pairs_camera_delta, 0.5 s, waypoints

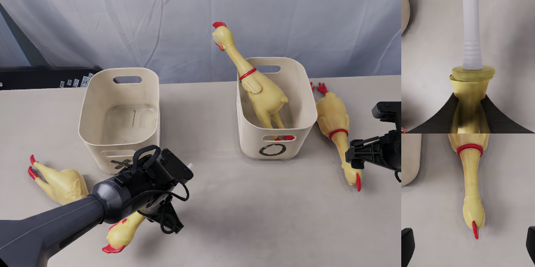R 360 46 684, 0 15 99, 100 0 0, 99. L -107 156 709, -14 38 91, 72 67 -17, 17. Camera 727, 0 -61 -79

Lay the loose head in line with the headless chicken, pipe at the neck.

R: position x=+0 y=+0 z=+0 rotation rx=+0.1 ry=+0.0 rz=+0.0 grip=+1 | L: position x=-11 y=+42 z=-24 rotation rx=-0.2 ry=-22.8 rz=-29.7 grip=-17
